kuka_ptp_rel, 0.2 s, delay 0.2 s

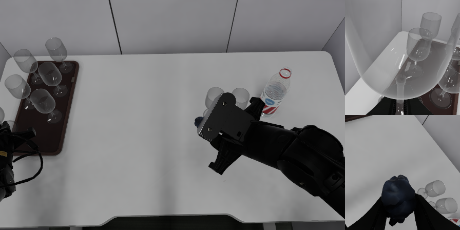R joints 47 71 -75 -7 57 -12, 242 -76 353, 54 43 -72, 79 -56 26, 27. L joints 23 81 -23 1 -29 -1, 334 448 166, 83 35 -43, 39 -92 0, 7. Camera -4 1 866, 47 0 -88, 0 -100 0

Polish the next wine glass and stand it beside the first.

R: GRIP(0.0)
L: PTP_REL {A1 -8.34, A2 2.20, A3 -3.84, A4 -2.26, A5 0.54, A6 10.45}
L: GRIP(0.0)
